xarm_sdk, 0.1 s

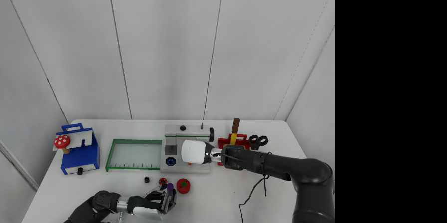R 538 -88 70, 26 -1 -97, 3 100 -1, 29, tips -59 127 173, -54 179 166, -41 122 106, -59 127 97, -85 124 93. L 381 5 106, 81 -59 0, -59 -81 -3, 23, tips -6 131 184, -6 174 180, 5 124 115, 24 130 113, 45 130 116. Camera 9 5 828, 74 1 -67, 0 -100 -1
right.set_servo_cartesian([538.4, -88.2, 70.0, -179.6, 14.9, 178.2])
right.set_gripper_position(260)
right.move_thumb(-59.5, 126.9, 173.5)
right.move_index(-53.9, 179.4, 166.3)
right.move_middle(-40.7, 121.9, 105.7)
right.move_ring(-58.5, 127.2, 97.3)
right.move_little(-85.2, 123.8, 92.7)
left.set_servo_cartesian([381.4, 4.7, 105.8, -98.0, -88.5, -118.1])
left.set_gripper_position(209)
left.move_thumb(-5.8, 130.5, 184.4)
left.move_index(-5.7, 174.2, 179.6)
left.move_middle(4.7, 123.7, 114.7)
left.move_ring(23.5, 129.7, 112.8)
left.move_little(44.6, 130.1, 116.3)

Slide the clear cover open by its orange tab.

right.set_gripper_position(320)
right.move_thumb(-59.3, 127.7, 173.3)
right.move_ring(-58.5, 127.3, 97.2)
right.move_little(-85.2, 123.8, 92.6)
left.set_servo_cartesian([381.8, 4.3, 101.2, -120.4, -88.2, -96.0])
left.set_gripper_position(0)
left.move_thumb(-5.7, 130.2, 184.5)
left.move_index(-5.7, 173.7, 179.5)
